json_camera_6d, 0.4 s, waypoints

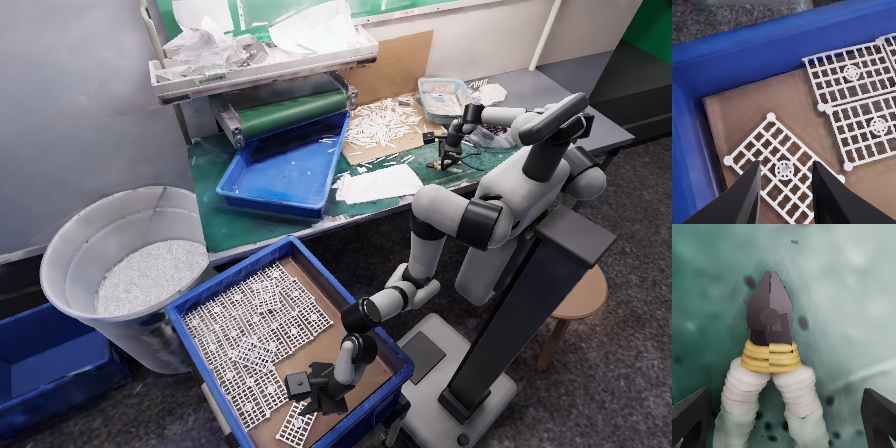R 400 -236 1481, -18 63 76, 6 -76 65, 72. L -72 381 825, -67 63 40, -31 -72 62, 25. Camera 983, 0 -66 -75
{"right": {"position": [0.400, -0.236, 1.481], "rotation": [-0.982, -0.163, -0.096, 0.063, -0.761, 0.646], "gripper": 0.072}, "left": {"position": [-0.072, 0.381, 0.825], "rotation": [-0.678, -0.291, -0.676, -0.306, -0.724, 0.618], "gripper": 0.025}}

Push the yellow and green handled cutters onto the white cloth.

{"right": {"position": [0.400, -0.229, 1.484], "rotation": [-0.983, -0.157, -0.098, 0.055, -0.754, 0.654], "gripper": 0.000}, "left": {"position": [-0.072, 0.381, 0.825], "rotation": [-0.678, -0.291, -0.675, -0.306, -0.724, 0.618], "gripper": 0.026}}
